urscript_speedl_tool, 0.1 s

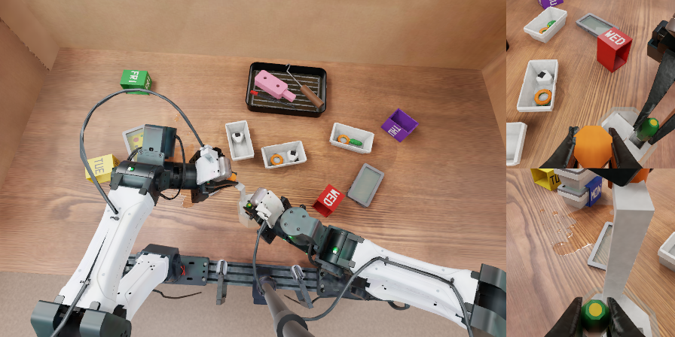R 5 697 170, -72 45 53, 59 -1 81, 16. L -42 637 223, 85 50 13, 15 -1 -99, 20. Camera 858, 1 93 37, 100 -1 0

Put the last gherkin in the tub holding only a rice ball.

speedl(in_tool([0.000, 0.000, 0.000, 0.00, -0.03, 0.00]), a=5) # right
rq_move(220) # right
speedl(in_tool([0.000, 0.000, 0.000, 0.00, 0.00, 0.00]), a=5) # left
rq_move(255) # left
